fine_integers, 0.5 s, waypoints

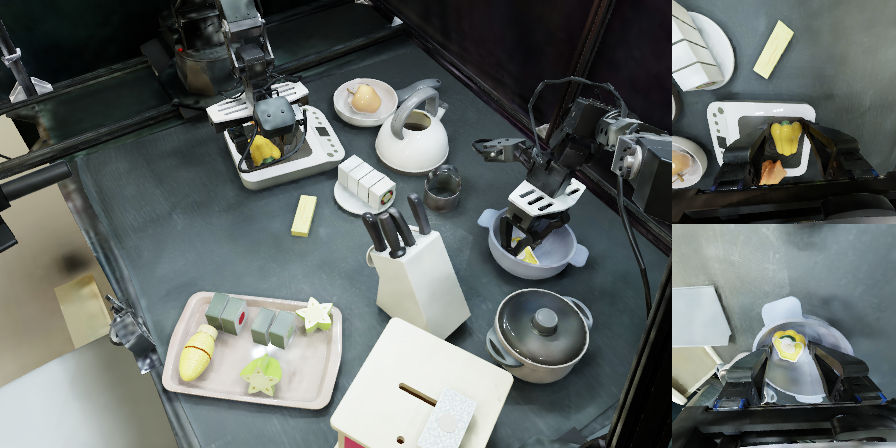R 210 -154 28, -32 -3 -95, 93 16 -32, 53. L -24 192 50, -2 -18 -98, -100 8 0, 48. Camera -290 -471 723, 33 55 -77, 86 -51 0
20966,-15423,2843,-18700,-22128,3359,5332,-2448,19199,5032,20383,-22018,1807,4762

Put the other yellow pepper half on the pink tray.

20497,-15380,2343,-18674,-22150,3588,5272,-2442,19204,5033,20380,-22026,1807,2752
